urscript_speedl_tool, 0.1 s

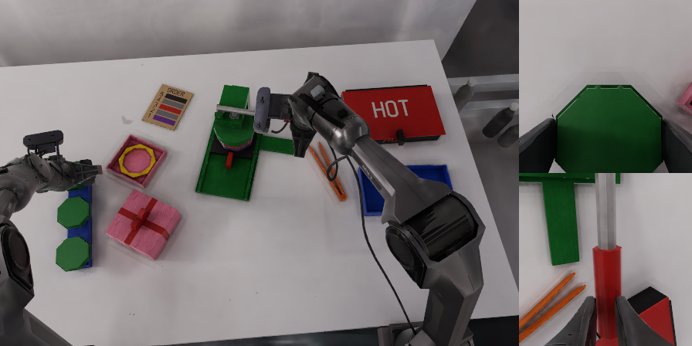R 87 715 454, 4 90 43, 16 -43 89, 12. L -411 815 375, -8 91 41, 98 0 18, 69. Camera 860, 0 91 42, 100 0 0

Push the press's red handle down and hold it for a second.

speedl(in_tool([0.004, 0.059, -0.089, -0.04, -0.03, -0.01]), a=5) # right
rq_move(228) # right
speedl(in_tool([0.000, 0.000, 0.000, 0.00, 0.00, 0.00]), a=5) # left
rq_move(118) # left
